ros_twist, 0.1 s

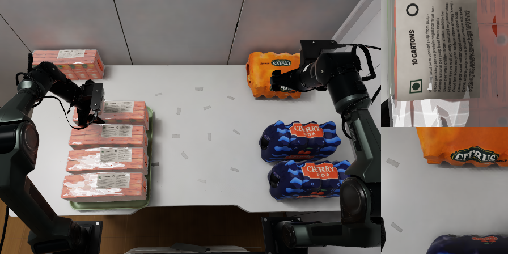R 402 -314 261, 43 -1 -90, 0 -100 1, 100. L 388 274 107, -1 -40 -92, -100 -2 2, 69. Camera 2 -2 862, 40 -3 -92, -1 -100 2

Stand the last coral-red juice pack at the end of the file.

right_twist: {linear: {x: 0.000, y: 0.000, z: 0.000}, angular: {x: 0.00, y: 0.00, z: 0.00}}
right_gripper: {position: 0.099}
left_twist: {linear: {x: -0.001, y: 0.001, z: -0.018}, angular: {x: 0.00, y: 0.00, z: 0.00}}
left_gripper: {position: 0.028}
